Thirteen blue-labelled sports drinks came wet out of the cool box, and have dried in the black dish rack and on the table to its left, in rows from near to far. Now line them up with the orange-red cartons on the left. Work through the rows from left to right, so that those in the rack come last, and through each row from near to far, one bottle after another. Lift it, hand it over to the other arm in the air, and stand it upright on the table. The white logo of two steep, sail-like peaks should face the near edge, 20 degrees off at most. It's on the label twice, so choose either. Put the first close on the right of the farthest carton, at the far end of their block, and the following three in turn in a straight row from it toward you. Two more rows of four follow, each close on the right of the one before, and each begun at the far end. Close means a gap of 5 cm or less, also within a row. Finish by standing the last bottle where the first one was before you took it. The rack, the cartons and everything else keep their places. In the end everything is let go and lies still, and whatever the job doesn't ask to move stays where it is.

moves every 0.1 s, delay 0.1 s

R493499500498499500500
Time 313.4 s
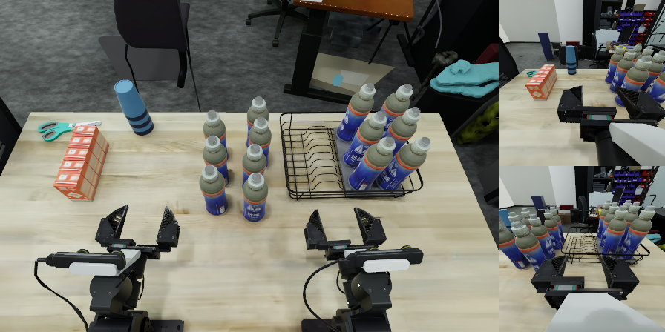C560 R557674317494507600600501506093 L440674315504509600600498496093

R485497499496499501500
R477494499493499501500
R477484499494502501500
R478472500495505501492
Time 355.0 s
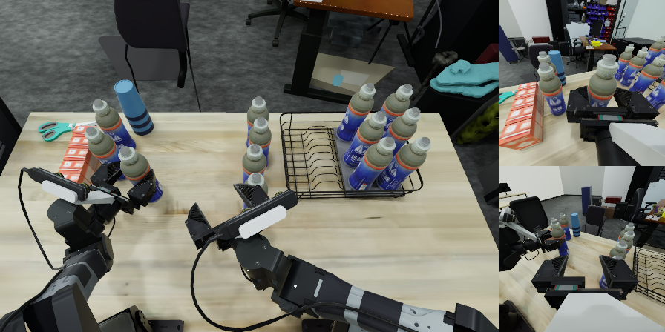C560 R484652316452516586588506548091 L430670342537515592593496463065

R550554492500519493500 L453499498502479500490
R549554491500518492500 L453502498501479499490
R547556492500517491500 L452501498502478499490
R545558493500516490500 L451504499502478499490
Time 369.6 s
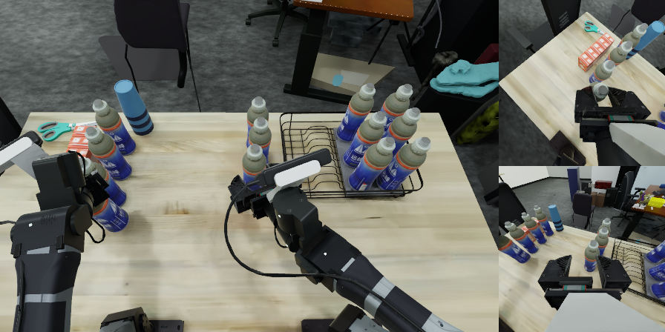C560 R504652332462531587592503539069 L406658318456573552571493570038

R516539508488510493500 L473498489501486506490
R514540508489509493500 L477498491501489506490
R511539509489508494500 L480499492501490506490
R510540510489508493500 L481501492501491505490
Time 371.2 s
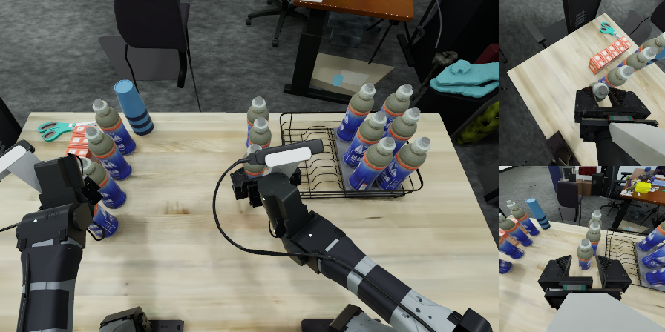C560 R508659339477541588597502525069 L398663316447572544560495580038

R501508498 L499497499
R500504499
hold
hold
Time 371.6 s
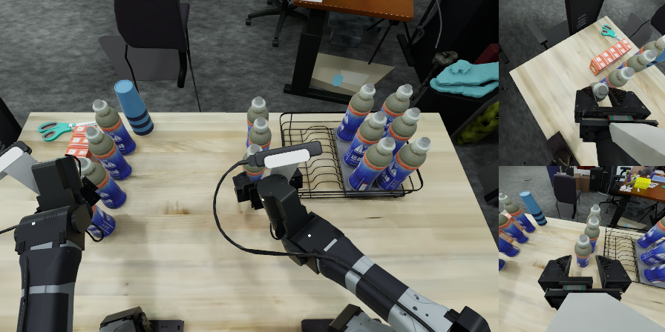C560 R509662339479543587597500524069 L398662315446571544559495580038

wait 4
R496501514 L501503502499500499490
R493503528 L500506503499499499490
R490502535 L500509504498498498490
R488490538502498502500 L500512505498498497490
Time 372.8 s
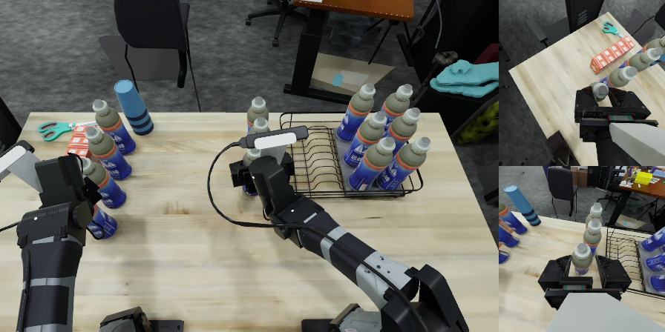C560 R507669351482547586598498521069 L397664316446573542559496581038

R492480509504497503494 L501506502500498498531
R493479509504497503494 L501506501499499498531
R493479509504498503492 L501507501499499498525
R494479509504498503494 L503511499497500497500
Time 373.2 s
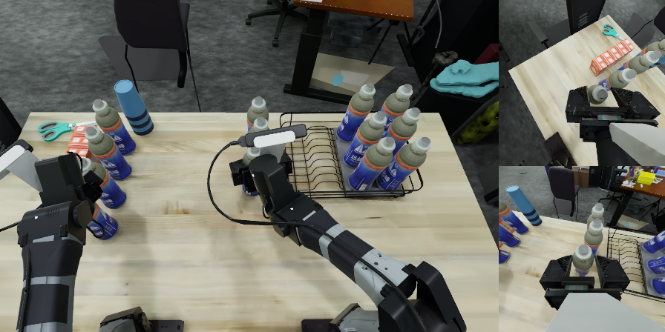C560 R506669352480547586597499523063 L397663317445572543557495582067

R496483506503498502460 L512509495498504498500
R497491503502499501460 L520507490499509499500
R498497501501499501461 L531507486499515501500
R498497501500500501463 L540514485497521502500
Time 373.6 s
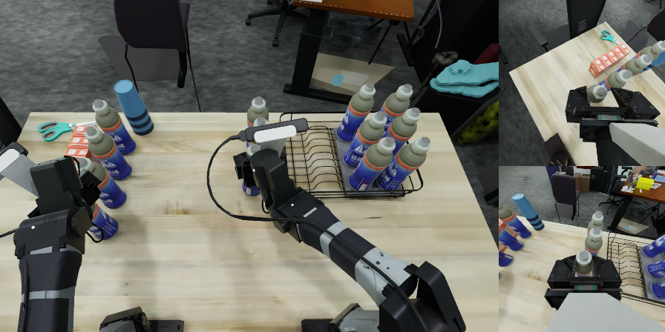C560 R505665354479544587597500524038 L398659315444567548559492580067

R497489501501494501463 L546521492495525502500
R497480500501488501463 L548525499495526503500
R495471499501482501490 L550529508495527502500
R493463497503479501490 L550533512494526502500
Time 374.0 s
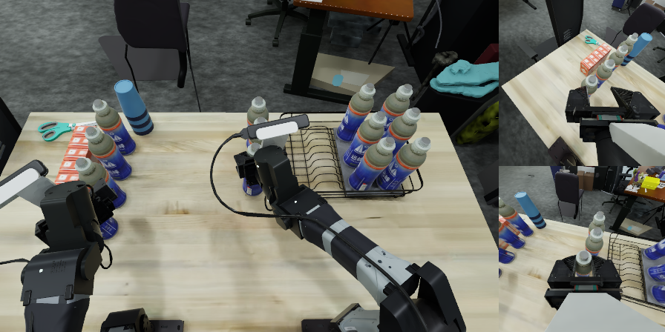C560 R505665355474546585596500529038 L410655312451559564575492565067

R491456495505477502490 L549534515495525502500
R489448493507476503490 L549535516495524502500
R486442493508475504490 L548537515494524502509
R483437494510475505490 L549538515494524503509
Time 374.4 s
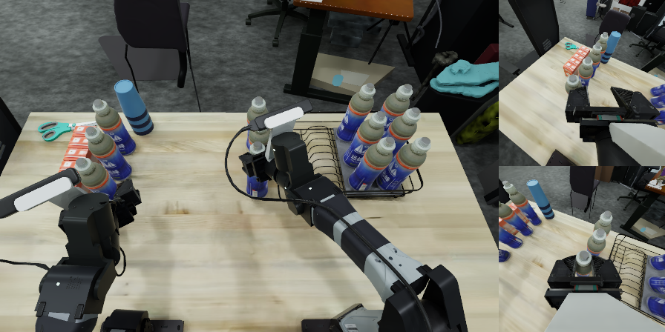C560 R506665354460553575589501546038 L422656317464550579588491546070

R479435496512474506490 L549538514494525503512
R477440497512474506490 L550538513495525503508
R474451496510474505490 L551538513495526503512
R472462495508474504490 L552539513495527504509
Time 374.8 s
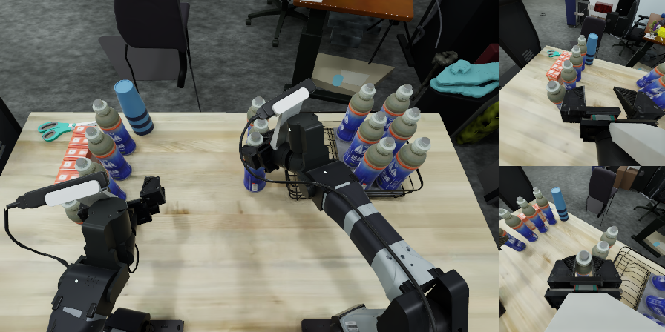C560 R503655354443550566577502564038 L434657323479542588596492527085

R469467494507474504490 L553539512495527504500
R468467494508474505490 L554542511494527504500
R467465495508474505490 L556545511493528504500
R466465494509473506490 L556545510494528503500
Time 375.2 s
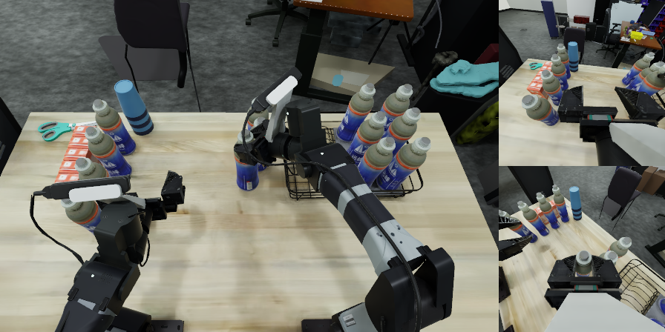C560 R496655355431551551561504579038 L445657329496533594600494507092

R466466494509473506490 L557545509494529503500
R467467493508473506490 L557545508494530503500
R467468492508473506490 L557545509494530503500
R468467491509474507490 L555544508495530503500
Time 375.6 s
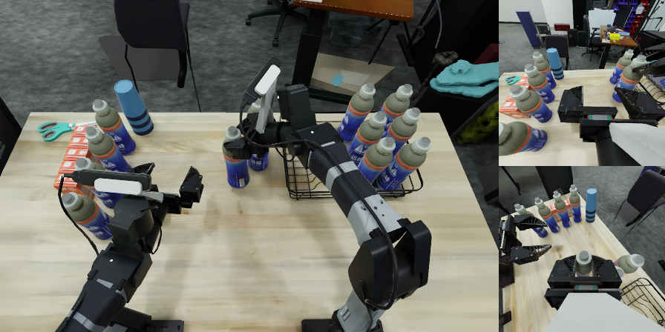C560 R488655356421551534543505590038 L457659337515526595599496485092

R474466489509479508490 L543544502492524503500
R476466487508481508490 L537545501491523503500
R477466486507482508490 L533539502493521501500
R478467487506483508490 L530538503493520501500
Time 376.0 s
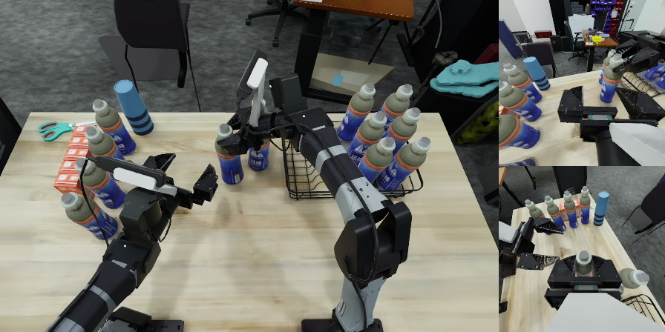C560 R483654358417551523529504596038 L467661342533522592594498467092

R480469487506485508490 L527537501492518501500
R483470485506487508490 L521532497492514501500
R484469484505488508490 L519528498493513501500
R484469483504489508490 L517523500494512500500
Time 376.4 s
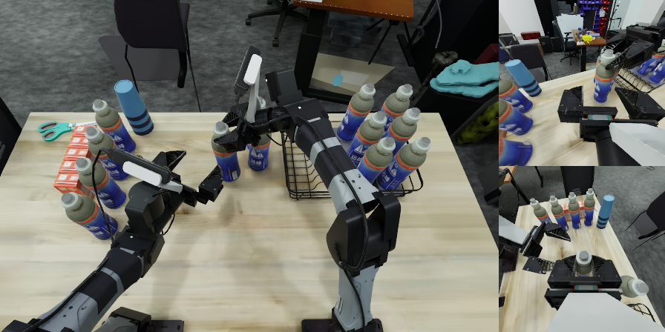C560 R481654359415550517522503598038 L472665345542522588590498457092

R483469484504489508490 L516524501494512500500
R483470484504489508490 L517521502494512500500
R482471483504489508490 L517519502495512500500
R482471483504489508490 L517519502495511500500
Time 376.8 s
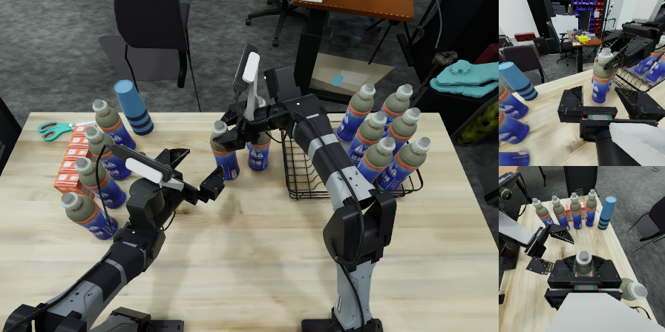C560 R480654359415550515518503598038 L473666347547521586588499452092

R483471482503489508490 L515520499494510500500
R484470481503490508490 L512520497494508500500
R485470481503491508490 L510518496494507500500
R486470481503492508490 L510519497494507500500
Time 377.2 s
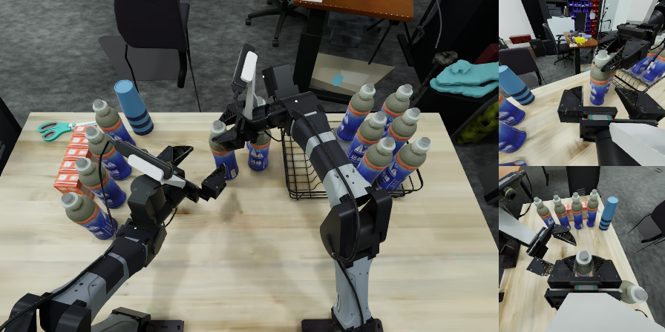C560 R479654359414550513516503599038 L475666348550520584586499449092

R486470481503492508490 L509520496493506501500
R487472483502492508490 L509520497493506501500
R491475486502494507490 L508517496494505500500
R496480490502496505490 L506511497496504500500
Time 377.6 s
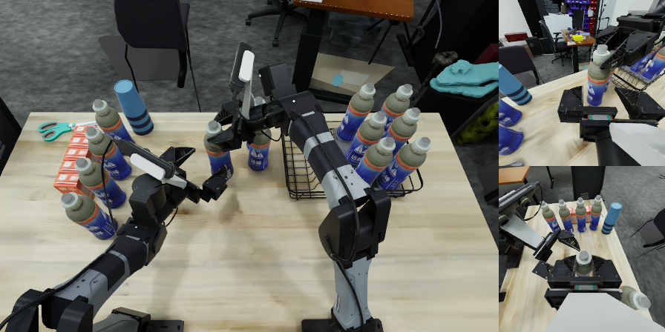C560 R476651357412547509511502599038 L476669347552523582585498447092

R500489494501499503490 L503506498498502500500
R502492497 L501504499
R502493498 L500503500
R503496497 L499502500
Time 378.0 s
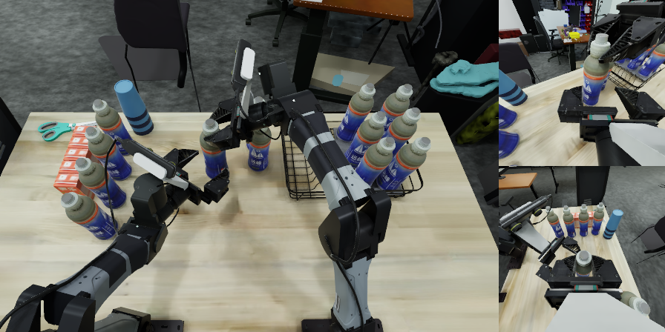C560 R475648356410543507508501600038 L477670347555525580583496445092

R503499497
R502503499
R501506500
R501507502
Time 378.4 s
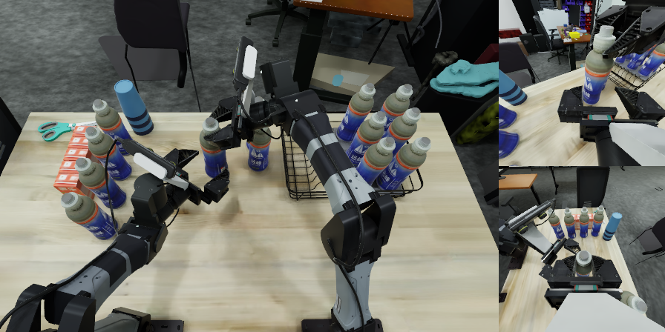C560 R475645355410542508508500600038 L477671347555525580583496445092

R501506502
R501503502
R501503502
R501503502
R500503502
R500502501
R500502501
R500502501
R500502501
R500502501
R500502501
R500502501
R500502501 L504500508
R500502501 L508499516
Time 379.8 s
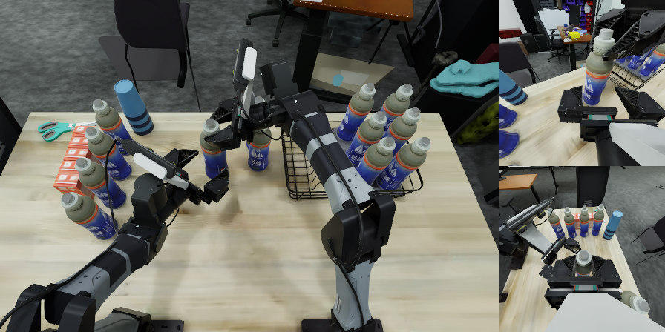C560 R475646355410543507509501600038 L477671347554525580583496445092

L511497521
L513489523501501500500
L512486520
L512488516
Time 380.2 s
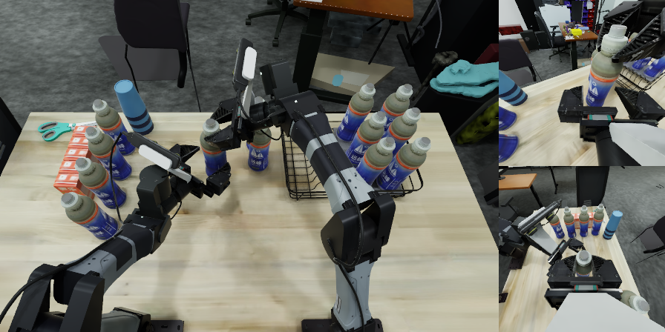C560 R475647355410543508509501600038 L478672353553527581584496446092

L511494508500501500495
L510496504500501500495
L510494502501502499491
L509494503501502499494
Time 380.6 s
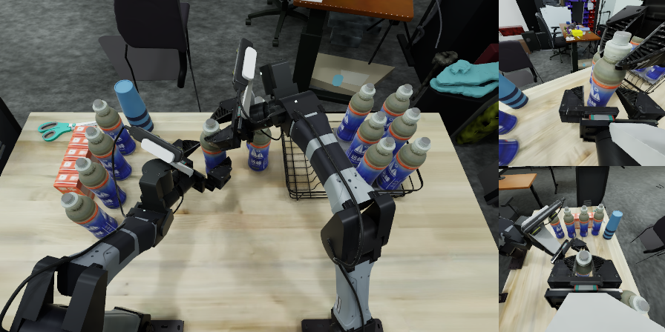C560 R475647355410543508509501600038 L478672355552527581585496447086

L509494502501502499491
L509492502501502499493
L508493502501502499460
L505496502500501499460
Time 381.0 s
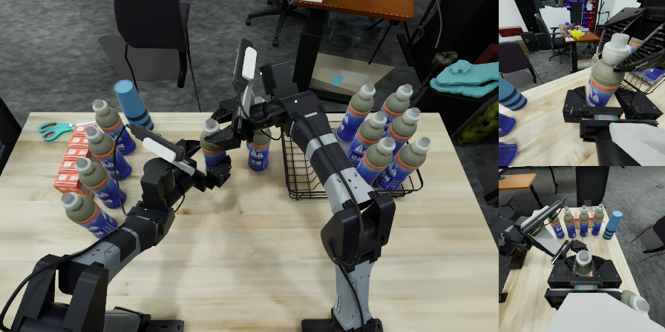C560 R475646355410543508509501600038 L480671356553526581584496446069

L502499501500500500460
L502499501500500500460
R500502500499499499531 L501499501500500500460
R500503500499499499531 L501498500
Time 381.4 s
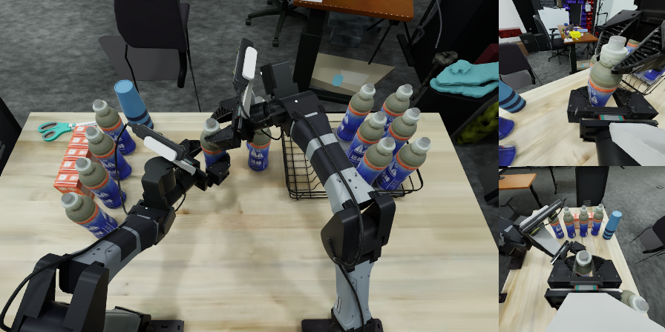C560 R475646355410543508509501600040 L480670356554526580584496445062

R506501499500499499526 L492497506501494499490
R514505501 L483483512506489498490
R523505502499502497500 L473478517508482498490
R531502504501503496500 L465483520507477498490
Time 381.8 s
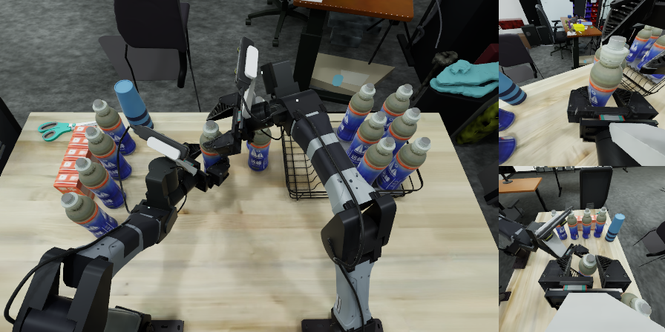C560 R475644353409541504506502600068 L478675357548531582587495451062

R538502505501504496500 L459486522506474498490
R538504506502504496500 L453490524505470498490
R537509507502505496500 L452490524505470498490
R536515507500506495500 L452486524506470498490
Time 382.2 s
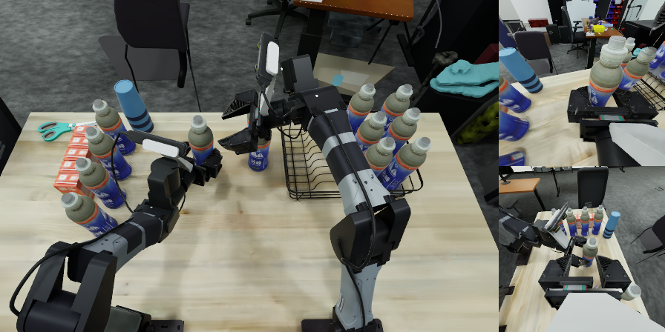C560 R485641353409541507509501600068 L469677363528531591596497472062

R536524507498507494500 L453480524508470498490
R536530509496508493500 L454473526510470497490
R536534510496508493500 L454468527511470497490
R536534511496509493500 L453468526511470497490
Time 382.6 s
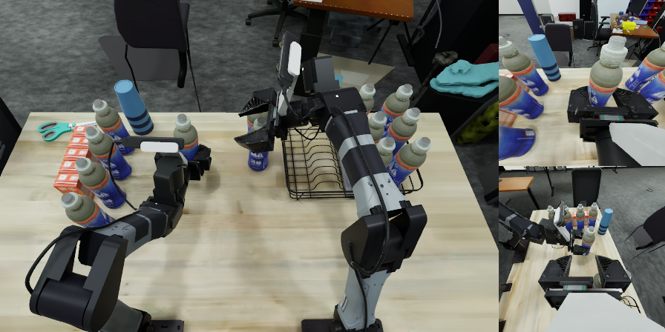C560 R495642355410541513514499599068 L457682368501534594600499499062

R536534511496510492500 L452470524511469498490
R536532511497510492500 L451473523510468498490
R537533512497510492500 L449476521509468499490
R538535512497511491500 L448476518509468499490
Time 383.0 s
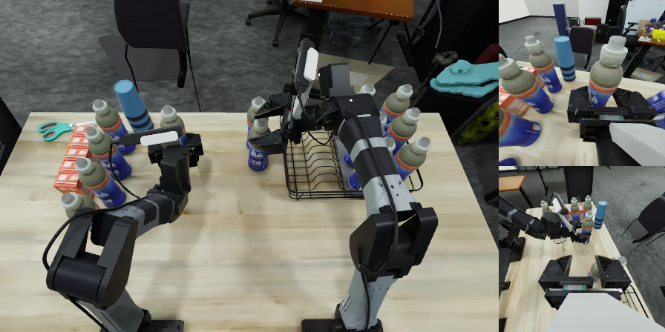C560 R504646357411542519521500598068 L447682376476531592597499525062

R538537512496511491500 L449477516509468499490
R538537512495511491500 L447477514509467499490
R538536512495511491500 L445478512510466499490
R537536512495511491500 L445477509510467500490
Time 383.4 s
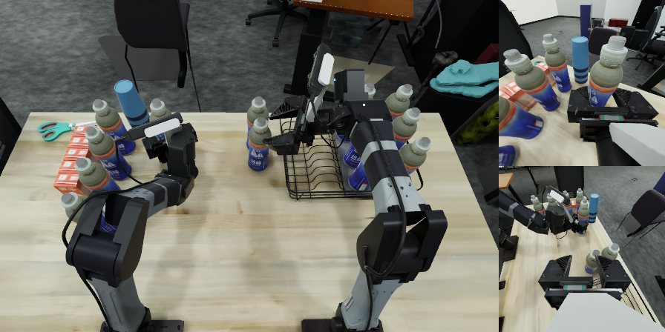C560 R513650360414544526529500596068 L437684383453530583587501549062

R529533509496509492500 L455476504510473500490
R522532509496508492500 L460478501509476500490
R517531509495508492500 L465481501508479500490
R515531509494508493500 L467483502508480500490
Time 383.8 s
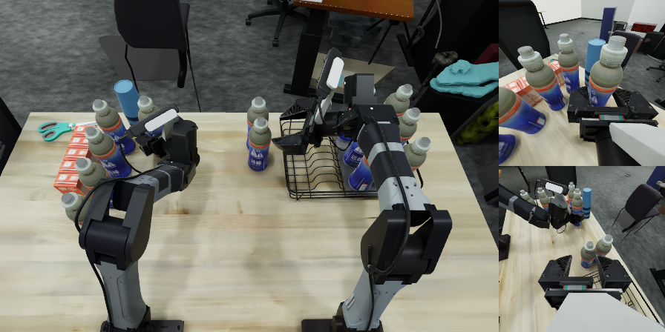C560 R519653363417546531534499594068 L429684386436528572575501566062

R515531509494508493500 L468484500508481500490
R514530506493507494500 L472481497508485500490
R511529505493507494500 L476481495508488500490
R508528506493506494500 L479482495507489500490
